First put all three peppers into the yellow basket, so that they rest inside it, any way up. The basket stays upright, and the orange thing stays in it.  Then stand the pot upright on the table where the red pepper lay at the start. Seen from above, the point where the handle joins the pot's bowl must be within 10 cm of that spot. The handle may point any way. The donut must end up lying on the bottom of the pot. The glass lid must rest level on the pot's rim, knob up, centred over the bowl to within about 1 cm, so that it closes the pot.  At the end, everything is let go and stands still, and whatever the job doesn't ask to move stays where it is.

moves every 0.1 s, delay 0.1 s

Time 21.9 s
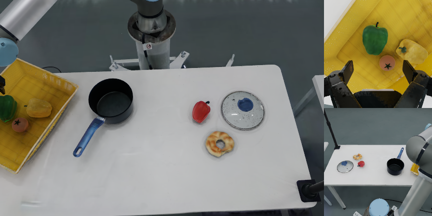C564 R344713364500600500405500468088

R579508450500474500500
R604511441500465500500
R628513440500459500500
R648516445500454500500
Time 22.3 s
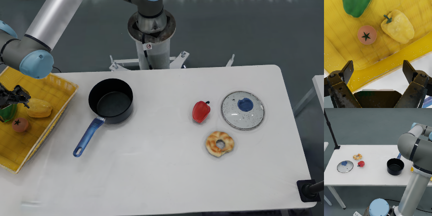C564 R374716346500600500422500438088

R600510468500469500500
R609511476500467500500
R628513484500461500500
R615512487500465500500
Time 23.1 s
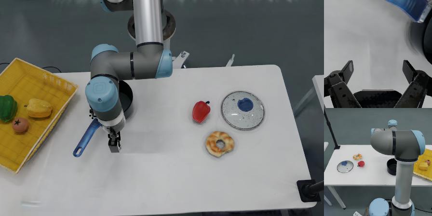C564 R469726334500600500514500401088

R606514534500463500500
R595513531500467500500
R580511535500469500500
R578512541500468500500
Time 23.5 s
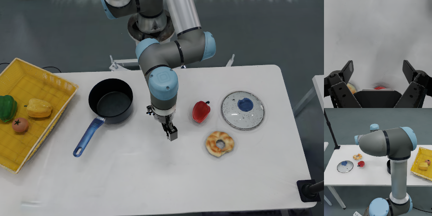C564 R497730343500600500546500411088

R597516557501460500500
R573513551500468500500
R551509541500476500500
R530506526500485500500
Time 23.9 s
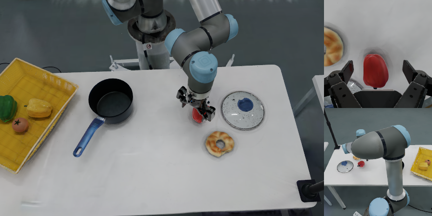C564 R526735360500600500579500438088

R513503511500493500500
R503501502
hold
hold
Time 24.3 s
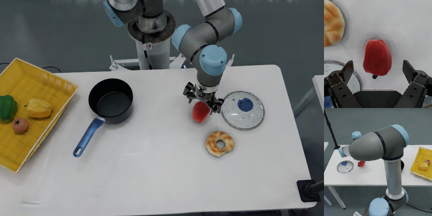C564 R531736365500600500584500446088

hold
R500506500
R500512500
R500518500
R500518500
R500518500
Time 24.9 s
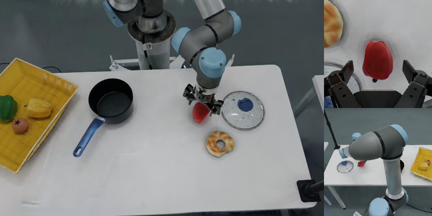C564 R531740365500600499584500446088

R500518501
R500518501
R500516501
R500510500501500500460
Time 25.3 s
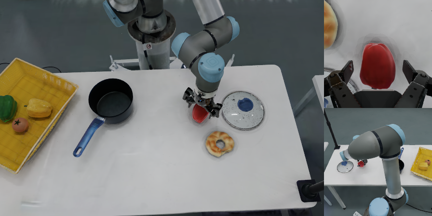C564 R531745365500600499584500446088

R500505500501500500460
R500502500501500500460
R500501500500500500473
R499502501500500500485
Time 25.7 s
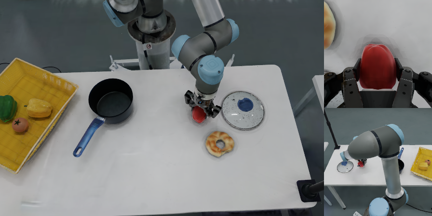C564 R532747365500600500584500446059

R499502501500500500486
R499502501500500500486
R499502501501500500486
hold
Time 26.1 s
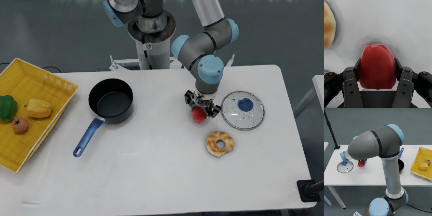C564 R532747365500600500584499446059

hold
hold
hold
R500488500
R500474500
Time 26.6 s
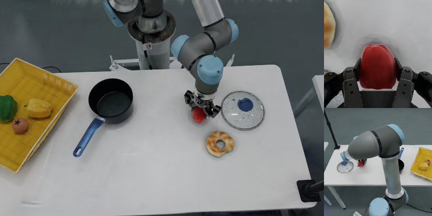C564 R531747365500600500584500446059

R492452495500499500490
R484443492499498500490
R471442485499496500490
R465448482500494500490
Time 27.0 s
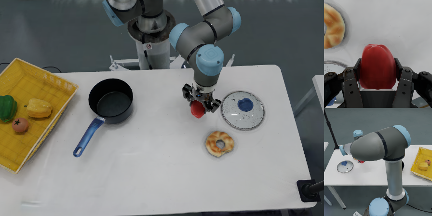C564 R528731363500600500585500448059

R459451478500498500490
R460450478500504500490
R474468486500505500490
R489487494
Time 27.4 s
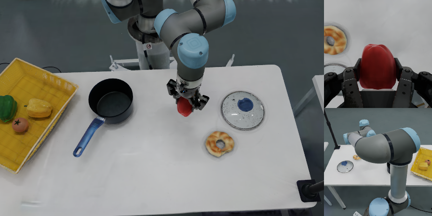C564 R514713356500600500585500448059

hold
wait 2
R495501498500501500490
R480502493500505500490
R457503485500510500490
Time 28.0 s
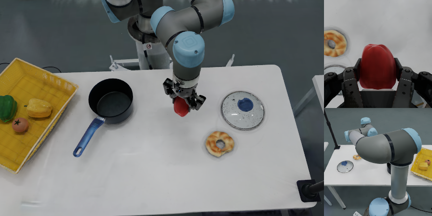C564 R511711355500600500585500447059

R433503478500515500490
R412504475500519500490
R392505478500522500490
R375507485500525500490
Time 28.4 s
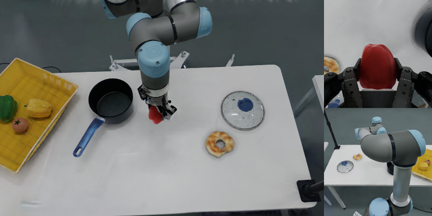C564 R486712348500600500573500431059

R362507494500527500490
R354508507500529500490
R349509521500530500490
R351510536500530500490
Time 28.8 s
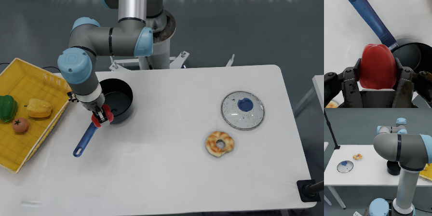C564 R436715347500600500545500411059

R356510547500529500490
R367509557500527500490
R381509562500525500490
R400508563500522500490
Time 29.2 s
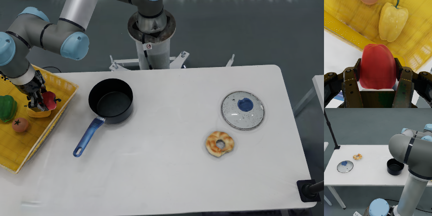C564 R380719368500600500507500400059

R420507557500518500490
R441505546500513500490
R464503529500508500490
R485502513500504500490
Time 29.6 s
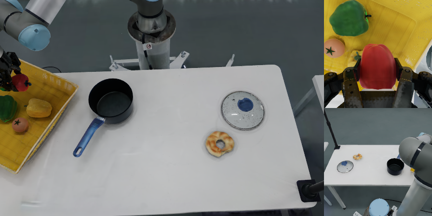C564 R357721385500600500490500401059

R496501503
hold
hold
hold
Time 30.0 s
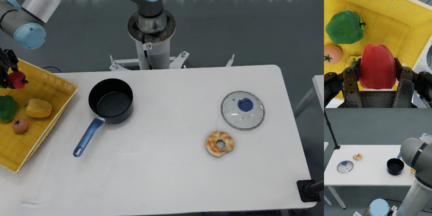C564 R355721387500600500487500401059

hold
R499521499
R499559499
R501575501
R502550502
R501515501
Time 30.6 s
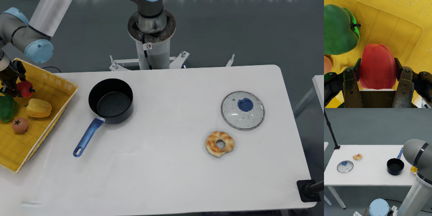C564 R355739387500600500487500401059

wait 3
R500504500
R500507500
R500508500
R501507501
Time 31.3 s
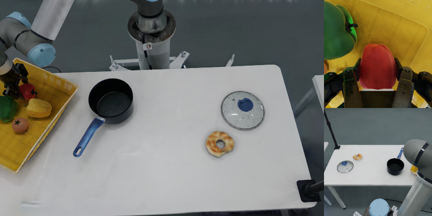C564 R355742387500600500487500401059

R501504501500500500516
R500502500500500500516
R500500500500500500516
R500499500500500500507
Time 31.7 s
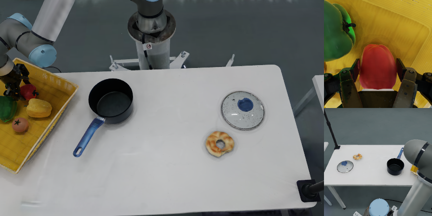C564 R355744387500600500487500401071

R500486500
R500472500
R500450499
R500439500
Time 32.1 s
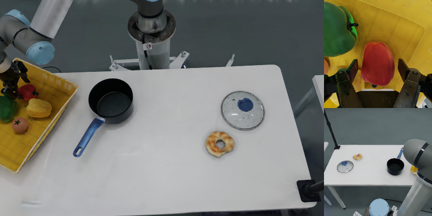C564 R355738387501600500487500401074

R507432494500501501466
R514434489500503501466
R513459490500502501468
R506482496500501500483
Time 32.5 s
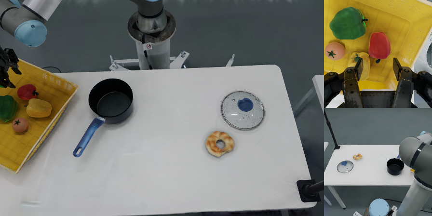C564 R358715385500600500485500401050

hold
hold
hold
hold
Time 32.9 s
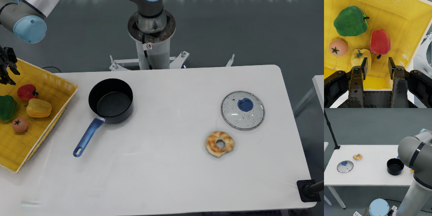C564 R359713384500600501485501401040

R509501492
R534505475500497500500
R571511455501494499500
R606515442502490499500
R630517441502489499500
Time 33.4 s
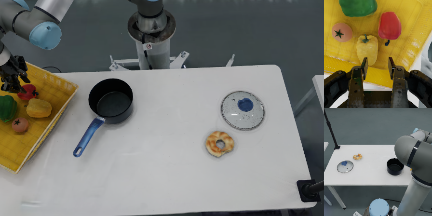C564 R375716374501600502490502401040

R642519450502488500500
R642519465502489501500
R629518479502490501500
R603514491502492501500
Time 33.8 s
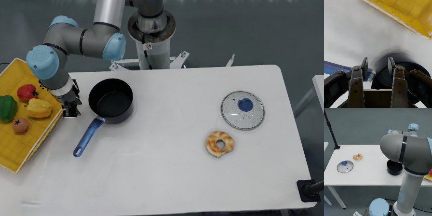C564 R425723357500600505504505400040

R566508498501494500500
R530503501
R507500501
hold
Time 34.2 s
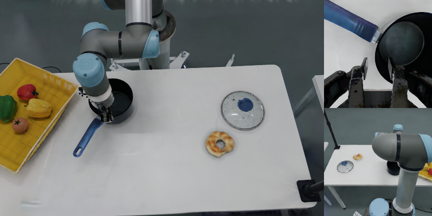C564 R447726355500600506511506401040

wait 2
R500506500
R500512500
R500517500
R500518501
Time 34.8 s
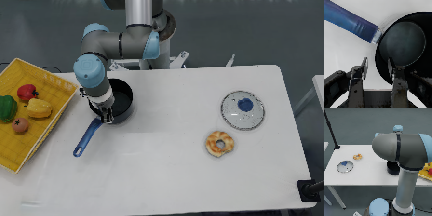C564 R447728355500600505511505401040

R500517500
R500517500
R499517500
R499518501
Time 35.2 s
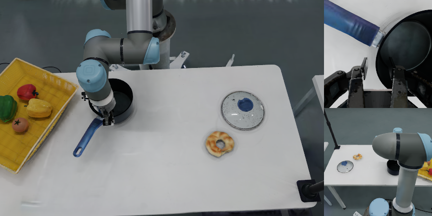C564 R447734355500600505511505401040

R499518501
R500518500
R500512500501500500460
R500506500501500500460
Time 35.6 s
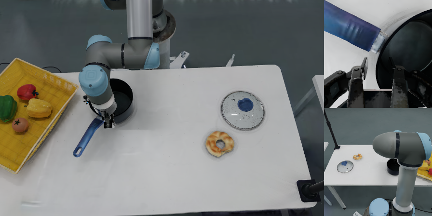C564 R447740355500600506511506401039

R500501501500500500462
R500500500500500500477
R500500500500500500492
R500500500500500500495
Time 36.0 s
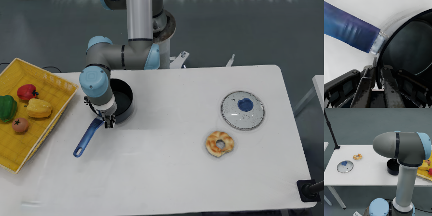C564 R447740355500600506511506401006

R500500500500500500495
R500500500500500500495
hold
hold
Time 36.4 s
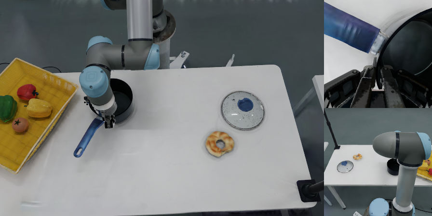C564 R447740355500600506511506401006

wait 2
R500486500
R500472500
R509452498500501500495
R518443498500503500495
R516459498
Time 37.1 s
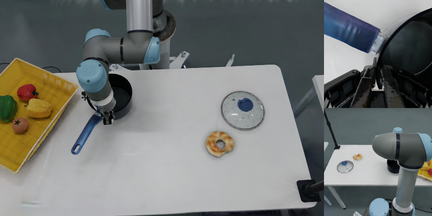C564 R449730355500600507510507401006

R507482499
hold
hold
R510501499499499500495
R537506497499497500495
